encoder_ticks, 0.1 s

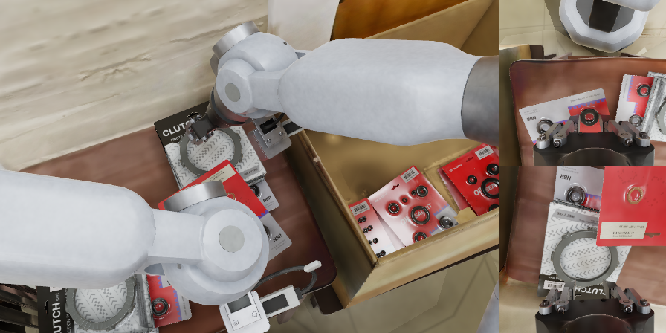R joints -113 -72 74 99 -28 32 -18, 506 16 95, 22 31 -93, -56 81 14, 42. L joints 112 70 -102 -127 -28 24 66, 274 -2 133, 16 2 -99, -29 96 -2, 28. Camera 119 -29 875, 38 -4 -93, -9 -100 0
762,1232,2889,3176,1734,2416,1840,42,3320,2847,890,606,1730,2323,2805,28

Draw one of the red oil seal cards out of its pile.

777,1220,2881,3164,1741,2411,1856,42,3241,2892,926,567,1688,2519,2767,0
